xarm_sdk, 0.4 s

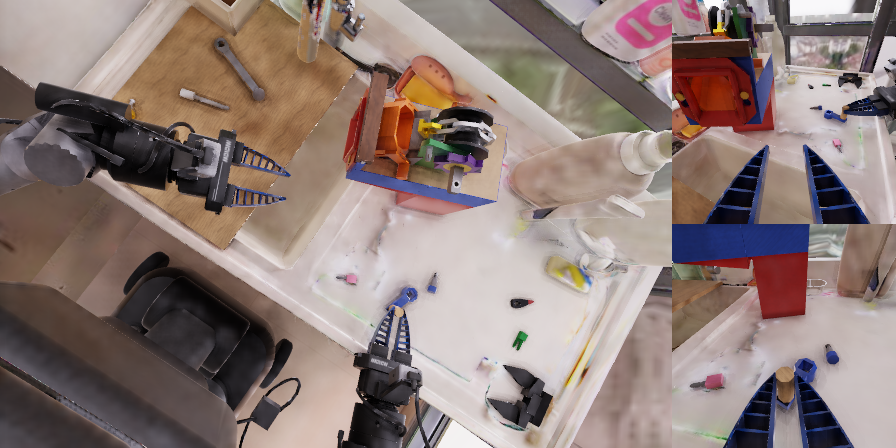R 282 -322 40, 92 27 -29, 27 -96 -4, 16. L 337 -11 161, 41 -90 -17, -91 -41 1, 33. Camera 249 -71 743, 15 -8 -98, 56 -81 15
right.set_servo_cartesian([281.7, -321.6, 39.8, -172.4, -72.8, 8.7])
right.set_gripper_position(135)
left.set_servo_cartesian([336.8, -11.0, 161.3, 178.3, -80.0, -63.9])
left.set_gripper_position(275)

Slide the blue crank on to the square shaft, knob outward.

right.set_servo_cartesian([278.2, -321.0, 36.2, -180.5, -73.0, 16.4])
right.set_gripper_position(349)
left.set_servo_cartesian([336.8, -10.8, 161.2, 178.4, -80.0, -63.9])
left.set_gripper_position(269)
